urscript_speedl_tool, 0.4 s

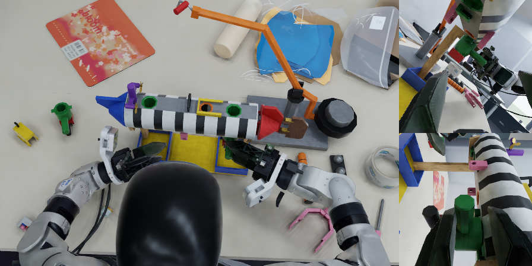R 61 749 397, -89 -1 46, 1 -100 0, 27. L -83 771 402, 92 -33 22, -6 -65 -76, 66. Camera 893, 0 87 50, 100 0 0

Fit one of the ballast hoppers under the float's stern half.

speedl(in_tool([-0.001, -0.002, -0.011, 0.00, 0.00, 0.00]), a=5) # right
rq_move(169) # right
speedl(in_tool([0.003, 0.025, -0.019, 0.07, -0.05, 0.09]), a=5) # left
rq_move(50) # left
